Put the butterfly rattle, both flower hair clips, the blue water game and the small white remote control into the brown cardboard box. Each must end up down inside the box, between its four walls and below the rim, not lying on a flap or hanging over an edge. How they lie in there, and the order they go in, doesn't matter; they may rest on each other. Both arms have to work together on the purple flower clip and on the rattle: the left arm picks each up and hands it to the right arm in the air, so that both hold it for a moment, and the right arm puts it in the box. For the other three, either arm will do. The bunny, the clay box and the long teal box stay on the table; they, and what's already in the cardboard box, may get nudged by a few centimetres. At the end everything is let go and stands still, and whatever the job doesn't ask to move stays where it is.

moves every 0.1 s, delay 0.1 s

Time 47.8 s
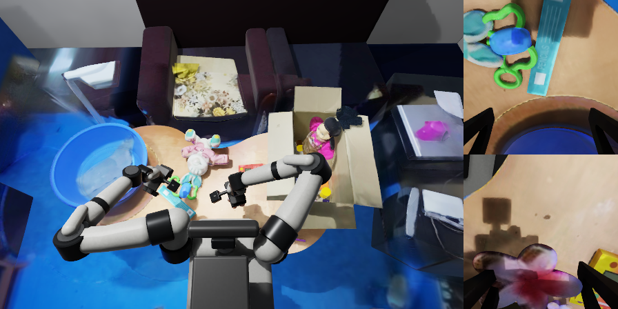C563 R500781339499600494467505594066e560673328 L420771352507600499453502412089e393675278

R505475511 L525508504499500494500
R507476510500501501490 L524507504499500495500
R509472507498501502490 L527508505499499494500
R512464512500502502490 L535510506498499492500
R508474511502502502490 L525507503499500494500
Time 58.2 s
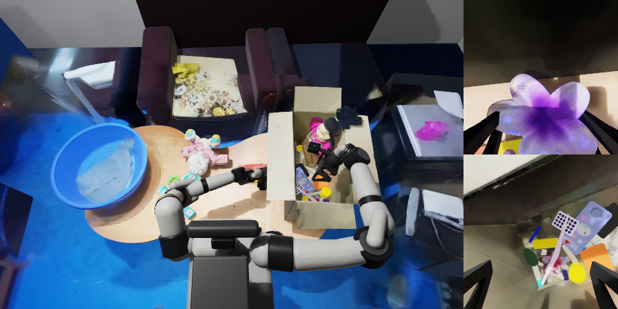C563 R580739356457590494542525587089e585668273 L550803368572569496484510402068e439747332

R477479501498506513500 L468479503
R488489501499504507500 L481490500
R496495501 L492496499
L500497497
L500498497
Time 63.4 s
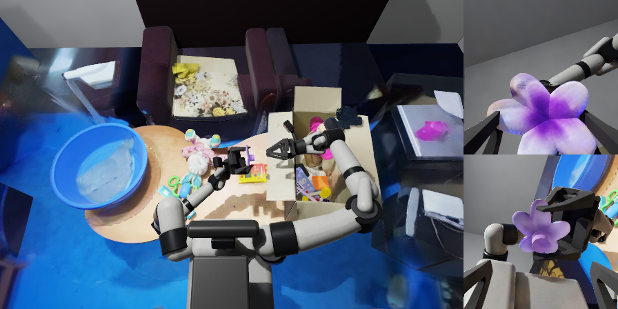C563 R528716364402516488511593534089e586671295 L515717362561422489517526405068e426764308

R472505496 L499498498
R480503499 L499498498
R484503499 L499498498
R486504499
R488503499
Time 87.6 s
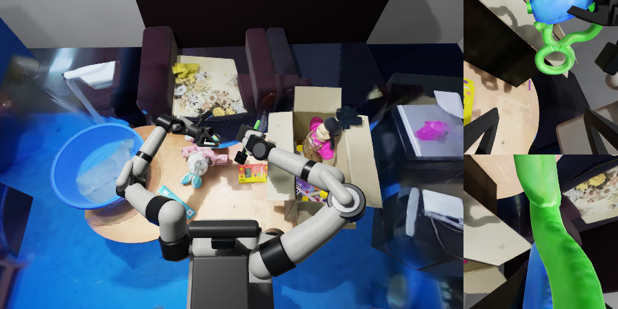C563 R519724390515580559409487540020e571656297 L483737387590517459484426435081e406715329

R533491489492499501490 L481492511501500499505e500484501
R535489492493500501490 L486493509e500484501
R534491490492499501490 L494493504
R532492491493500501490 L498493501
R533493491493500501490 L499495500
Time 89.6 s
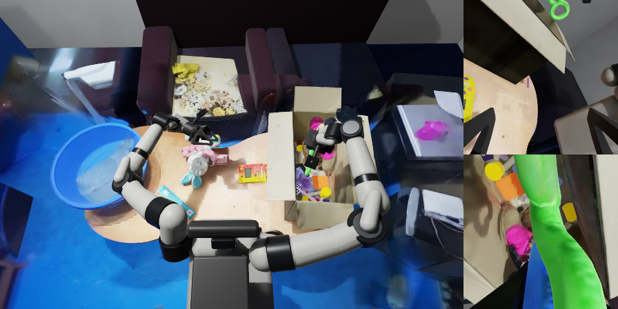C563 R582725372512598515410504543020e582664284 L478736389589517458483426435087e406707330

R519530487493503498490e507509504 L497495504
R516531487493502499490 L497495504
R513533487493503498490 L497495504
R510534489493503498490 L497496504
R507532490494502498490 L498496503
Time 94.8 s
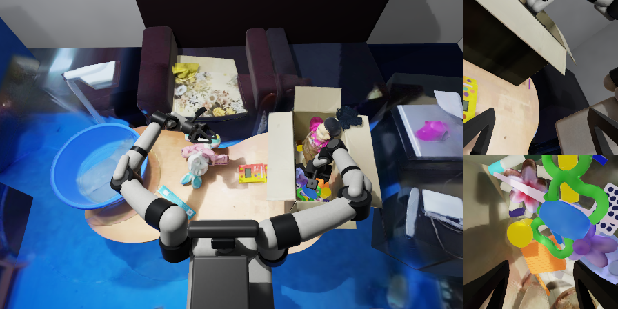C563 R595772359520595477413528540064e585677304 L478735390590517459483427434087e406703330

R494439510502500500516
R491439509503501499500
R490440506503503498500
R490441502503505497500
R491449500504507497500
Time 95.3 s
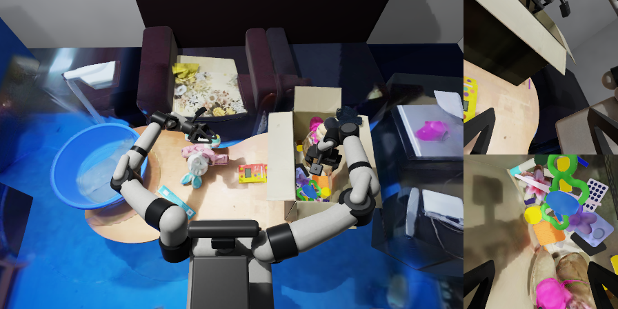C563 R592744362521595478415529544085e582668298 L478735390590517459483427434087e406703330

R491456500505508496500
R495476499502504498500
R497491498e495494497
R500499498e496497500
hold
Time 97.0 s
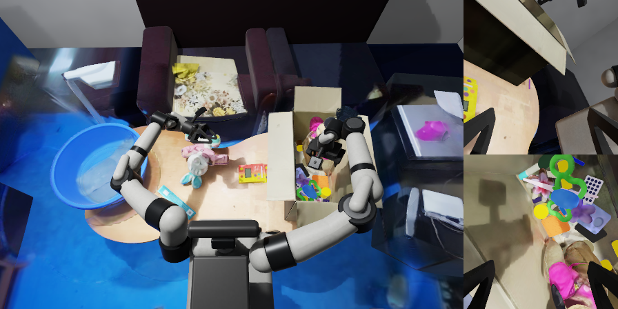C563 R590731361523595479420531551085e579663293 L478735390590517459483427434087e406703330

hold
hold
hold
hold
hold
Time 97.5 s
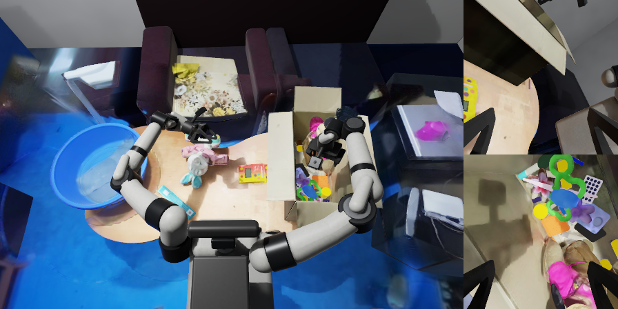C563 R590730361523595479420530551085e579663293 L478735390590517459483427434087e406703330

hold
hold
hold
hold
hold
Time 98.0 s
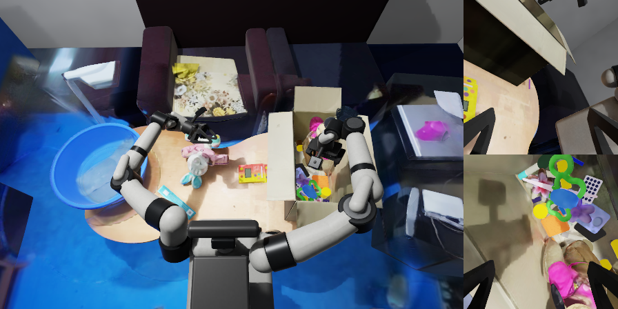C563 R590730362523595479420530551085e579663293 L478735390590517459483427434087e406703330

done
